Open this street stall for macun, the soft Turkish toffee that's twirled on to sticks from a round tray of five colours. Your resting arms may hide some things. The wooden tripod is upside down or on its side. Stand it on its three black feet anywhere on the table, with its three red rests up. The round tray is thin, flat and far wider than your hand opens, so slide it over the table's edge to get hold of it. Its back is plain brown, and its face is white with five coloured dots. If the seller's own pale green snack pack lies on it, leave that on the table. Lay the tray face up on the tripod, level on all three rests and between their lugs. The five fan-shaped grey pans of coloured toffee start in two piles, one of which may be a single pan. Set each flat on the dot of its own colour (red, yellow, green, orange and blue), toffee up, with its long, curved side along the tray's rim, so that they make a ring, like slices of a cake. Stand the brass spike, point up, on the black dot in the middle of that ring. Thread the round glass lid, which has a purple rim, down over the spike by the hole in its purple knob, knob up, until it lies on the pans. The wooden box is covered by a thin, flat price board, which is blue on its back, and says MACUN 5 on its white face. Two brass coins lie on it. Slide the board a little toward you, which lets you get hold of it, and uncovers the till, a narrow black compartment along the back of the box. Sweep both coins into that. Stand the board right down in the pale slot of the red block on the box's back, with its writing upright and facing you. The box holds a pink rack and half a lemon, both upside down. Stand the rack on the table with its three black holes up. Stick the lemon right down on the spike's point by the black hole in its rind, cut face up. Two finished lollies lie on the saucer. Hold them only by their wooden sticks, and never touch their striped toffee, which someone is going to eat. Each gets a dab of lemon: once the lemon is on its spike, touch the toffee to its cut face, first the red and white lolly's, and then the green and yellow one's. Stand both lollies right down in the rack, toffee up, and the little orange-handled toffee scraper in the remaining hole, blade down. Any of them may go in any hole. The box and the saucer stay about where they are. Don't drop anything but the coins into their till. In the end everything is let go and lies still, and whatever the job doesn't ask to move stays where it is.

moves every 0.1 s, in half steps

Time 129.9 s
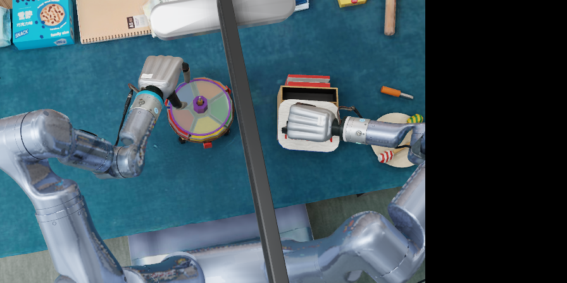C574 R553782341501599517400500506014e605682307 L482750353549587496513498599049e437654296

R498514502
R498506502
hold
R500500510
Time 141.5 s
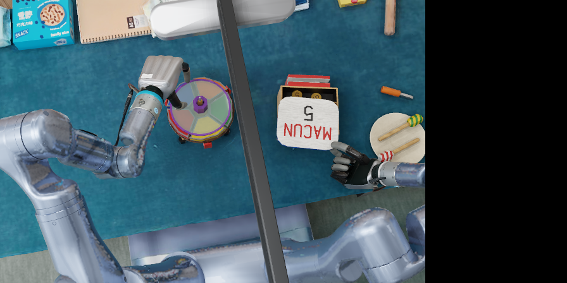C574 R574788330437500578500600500022e621680286 L482750353549587496513498599050e437654296

R477500527
R488500514500500500475
R495500503500500502475
R498500500500500502495
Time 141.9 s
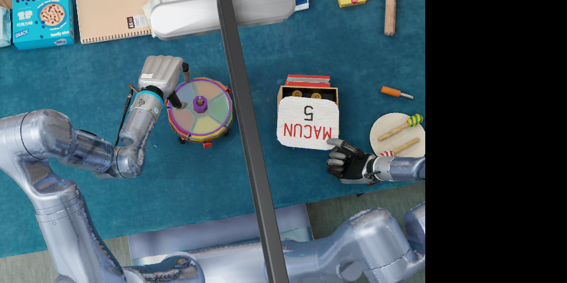C574 R572787333437499578499600500007e620680288 L482750353549587496513498599050e437654296

hold
hold
hold
R498492500
R498482500
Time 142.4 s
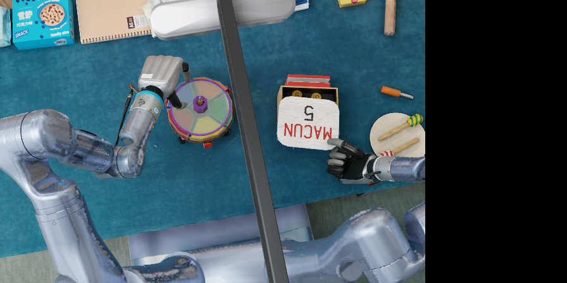C574 R572787333437499578499600500007e620679288 L482750353549587496513498599050e437654296

R498470500
R498464502
R498476502
R496490501
